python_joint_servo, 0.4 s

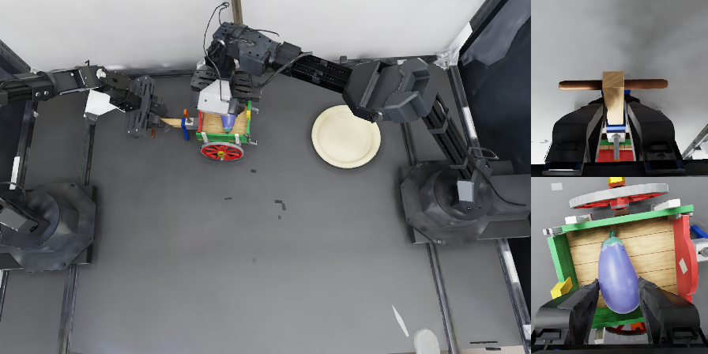R joints -29 46 -42 13 87 -107, 233 39 105, -20 10 -98, 23 97 5, 36. L joints 53 5 38 -37 39 -92, 239 196 59, -4 -43 -90, 99 -10 0, 15. Camera -162 -30 810, 31 -1 -95, -6 -100 -1
right.servo_j([-0.508, 0.797, -0.729, 0.220, 1.517, -1.864])
right.gripper.move(0.036)
left.servo_j([0.933, 0.091, 0.664, -0.639, 0.685, -1.614])
left.gripper.move(0.015)

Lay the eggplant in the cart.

right.servo_j([-0.507, 0.804, -0.734, 0.216, 1.519, -1.863])
right.gripper.move(0.000)
left.gripper.move(0.000)
